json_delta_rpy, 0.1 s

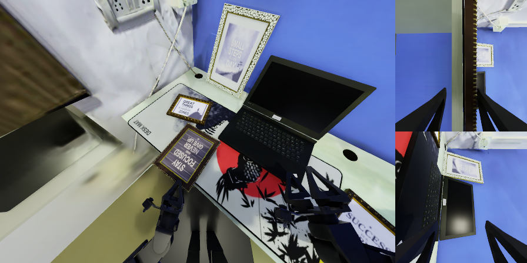R 283 -264 138, 100 8 0, 0 0 100, 73. L 273 100 -1, 97 -23 -1, 0 -3 100, 46. Base. Camera 219 25 495, 50 1 -86, 0 -100 -1

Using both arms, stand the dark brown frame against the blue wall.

{"right": {"grip": 0.75}, "left": {"position": {"x": 2.2, "y": -0.6, "z": 0.1}, "rotation": {"roll": -0.2, "pitch": 0.0, "yaw": 0.1}, "grip": 0.39}}
